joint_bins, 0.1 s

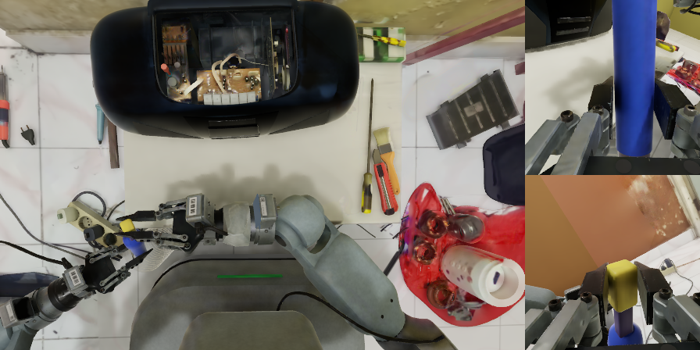R joints -73 72 -9 108 32 -13 -48, 206 205 425, 1 99 13, 89 5 -46, 23. L joints 120 -57 -47 -92 -44 -29 75, 133 228 271, 51 -85 -13, -81 -52 27, 28. Camera 297 4 874, -2 -5 -100, 0 -100 5

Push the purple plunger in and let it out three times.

127 129 127 124 126 133 127 1 128 128 128 128 128 128 128 0
